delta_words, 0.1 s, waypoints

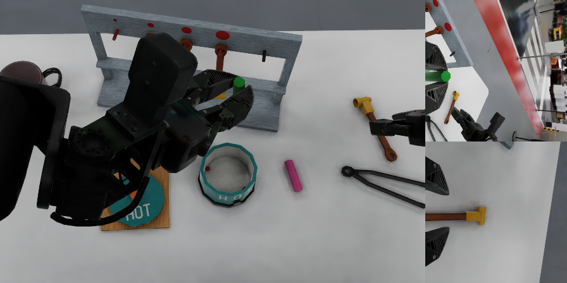R 375 808 414, -21 85 49, 95 7 30, 49. L 51 506 305, 61 45 65, 73 0 -68, 15. Camera 865, 3 91 41, 100 -3 0

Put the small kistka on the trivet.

R right 8 down 5 away 2 tipaway 0 close 1 L right 0 close 15
